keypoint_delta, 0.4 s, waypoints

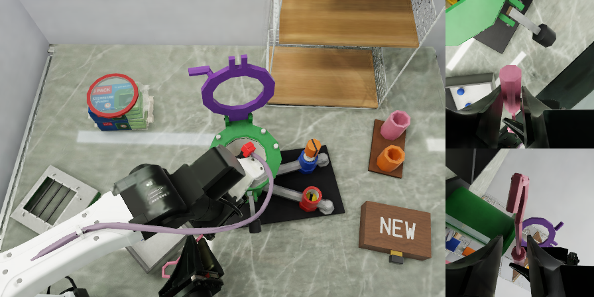R -76 729 141, -37 26 89, -57 -82 0, 30. L -30 690 183, 39 89 23, 63 -7 -77, 20. Camera 869, -3 90 43, 100 3 0

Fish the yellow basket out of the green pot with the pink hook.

R518486458490498498497503498 L494488502497497516522495486
